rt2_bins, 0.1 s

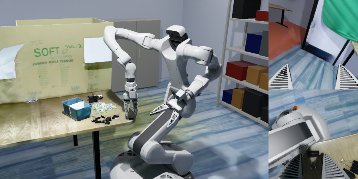R 148 -93 35, 5 9 -99, 89 -46 0, 51. L 212 266 156, 93 2 -37, 14 -94 30, 119. Base. Camera 1108 1216 816, -57 -75 -34, -80 60 0

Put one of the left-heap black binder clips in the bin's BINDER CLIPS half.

0 128 128 125 128 128 128 147 128 128 128 128 128 128 2 128 128 128
